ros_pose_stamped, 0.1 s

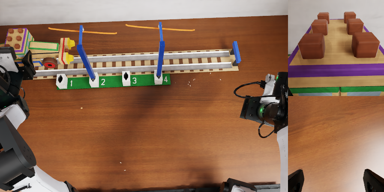R 250 -333 191, 36 -13 -92, -33 -94 0, 68. L 492 438 180, 99 0 -17, 1 -100 1, 64. Camera 29 22 899, 37 -1 -93, -4 -100 0
right_pose: {position: {x: 0.2500, y: -0.3334, z: 0.1907}, orientation: {x: 0.967, y: -0.163, z: 0.191, w: 0.035}}
right_gripper: {position: 0.0683}
left_pose: {position: {x: 0.4925, y: 0.4383, z: 0.1800}, orientation: {x: 0.766, y: 0.007, z: 0.643, w: 0.003}}
left_gripper: {position: 0.0635}

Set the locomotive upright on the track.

right_pose: {position: {x: 0.2499, y: -0.3332, z: 0.1910}, orientation: {x: 0.968, y: -0.162, z: 0.191, w: 0.035}}
right_gripper: {position: 0.0685}
left_pose: {position: {x: 0.5133, y: 0.4148, z: 0.1859}, orientation: {x: 0.748, y: -0.005, z: 0.663, w: 0.015}}
left_gripper: {position: 0.0224}
